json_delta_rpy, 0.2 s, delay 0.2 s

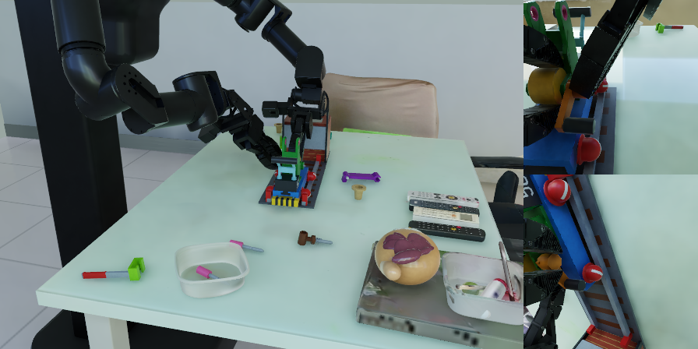R 332 117 86, 50 45 -75, -4 87 49, 20. L 376 125 86, 1 -80 -60, -3 60 -80, 44. Camera 648 -1114 556, -26 89 -37, 96 28 0

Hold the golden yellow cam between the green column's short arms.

{"right": {"position": {"x": -0.7, "y": -0.4, "z": -0.7}, "rotation": {"roll": -0.3, "pitch": 0.1, "yaw": -0.4}, "grip": 0.30}, "left": {"position": {"x": 1.0, "y": -0.5, "z": 0.8}, "rotation": {"roll": -0.1, "pitch": -0.2, "yaw": 0.1}, "grip": 0.56}}
